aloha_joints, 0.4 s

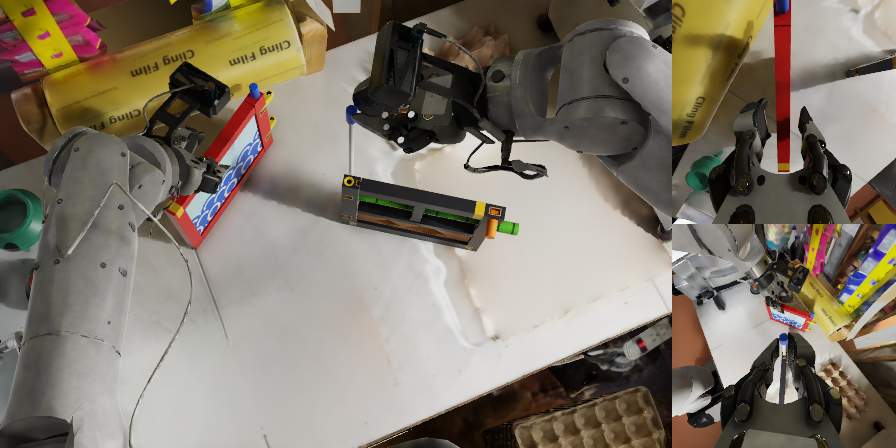R joints 73 -43 -52 -91 38 -32 34, 507 -156 365, 47 73 -50, 85 -53 1, 11. L joints 139 93 -112 -52 -60 -33 -37, 611 14 158, 30 -41 -86, -82 -58 -2, 39. Camera 200 2 1063, 28 -12 -95, -39 -92 0
[2.419, 1.630, -1.957, -0.899, -1.054, -0.582, -0.648, 0.32, 1.266, -0.743, -0.907, -1.588, 0.656, -0.560, 0.593, 0.09]

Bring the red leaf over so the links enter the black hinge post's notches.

[2.442, 1.642, -1.955, -0.877, -1.051, -0.578, -0.643, 0.33, 1.266, -0.743, -0.907, -1.588, 0.656, -0.560, 0.593, 0.00]
